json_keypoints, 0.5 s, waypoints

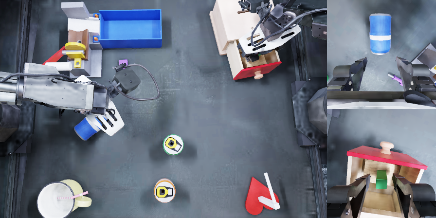R 159 -257 78, -1 0 -100, -37 93 1, 39. L 10 166 81, 9 7 -99, 77 63 11, 62. Camera -108 3 744, 18 0 -98, -2 -100 0
{"right": {"points": [159.9, -257.9, 197.5, 169.9, -284.8, 77.3, 148.0, -230.1, 77.7]}, "left": {"points": [0.0, 157.0, 200.3, 41.7, 191.4, 85.7, -21.3, 140.3, 76.5]}}

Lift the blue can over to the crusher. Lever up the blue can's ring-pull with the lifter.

{"right": {"points": [160.0, -257.9, 197.5, 170.0, -285.3, 77.4, 147.8, -229.8, 77.7]}, "left": {"points": [-20.3, 188.0, 172.6, 21.3, 221.8, 57.5, -43.0, 170.3, 48.9]}}
